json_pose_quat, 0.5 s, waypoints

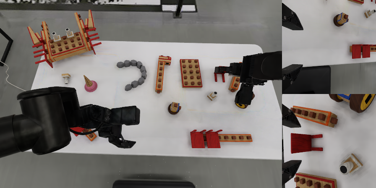R 625 -301 66, 50 -3 -87, 6 100 0, 76. L 326 115 118, 0 -50 -86, -100 -1 0, 79. Camera 213 86 740, 39 1 -92, 2 -100 0
{"right": {"position": [0.625, -0.301, 0.066], "rotation": [0.258, 0.030, 0.966, -0.007], "gripper": 0.076}, "left": {"position": [0.326, 0.115, 0.118], "rotation": [0.184, 0.686, -0.679, 0.185], "gripper": 0.079}}

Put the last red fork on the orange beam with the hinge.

{"right": {"position": [0.644, -0.305, 0.027], "rotation": [0.257, 0.028, 0.966, -0.009], "gripper": 0.075}, "left": {"rotation": [0.183, 0.687, -0.678, 0.185], "gripper": 0.080}}
